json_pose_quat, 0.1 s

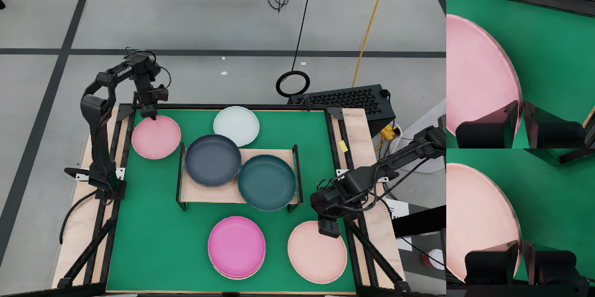R -136 -313 70, -42 11 -90, 86 -25 -44, 5. L 289 322 69, -43 -11 -90, 87 22 -44, 5. Camera -276 28 1013, 41 0 -91, 1 -100 0
{"right": {"position": [-0.136, -0.313, 0.070], "rotation": [0.176, -0.779, -0.586, 0.138], "gripper": 0.005}, "left": {"position": [0.289, 0.322, 0.069], "rotation": [0.137, -0.598, -0.769, 0.179], "gripper": 0.005}}

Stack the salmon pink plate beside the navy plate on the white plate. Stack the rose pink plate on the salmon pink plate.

{"right": {"position": [-0.136, -0.311, 0.074], "rotation": [0.177, -0.780, -0.584, 0.139], "gripper": 0.000}, "left": {"position": [0.289, 0.321, 0.073], "rotation": [0.135, -0.598, -0.770, 0.179], "gripper": 0.000}}
